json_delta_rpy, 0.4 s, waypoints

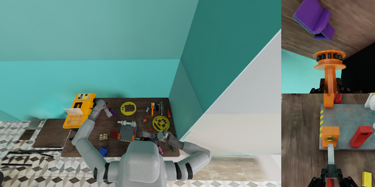R 281 -1 62, 11 71 -70, 99 -14 1, 22. L 623 425 172, 47 25 -85, -58 81 -8, 22. Camera -48 -1 1192, 64 1 -77, 0 -100 -1

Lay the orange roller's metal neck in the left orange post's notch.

{"right": {"position": {"x": 0.1, "y": 0.0, "z": 0.1}, "rotation": {"roll": 0.1, "pitch": 0.0, "yaw": 0.0}, "grip": 0.00}, "left": {"position": {"x": -99.3, "y": -83.5, "z": 47.0}, "rotation": {"roll": -19.4, "pitch": 15.1, "yaw": 9.2}, "grip": 0.00}}
